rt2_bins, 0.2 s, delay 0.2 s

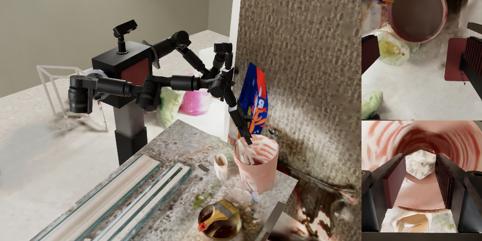R 745 -17 268, 38 23 -90, 43 -90 -5, 33. L 368 470 138, -1 1 -100, 0 -100 -1, 86. Camera 1206 -1297 1281, -46 68 -56, 83 56 0

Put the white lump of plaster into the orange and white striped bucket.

0 137 135 111 132 122 129 171 128 128 128 128 128 128 0
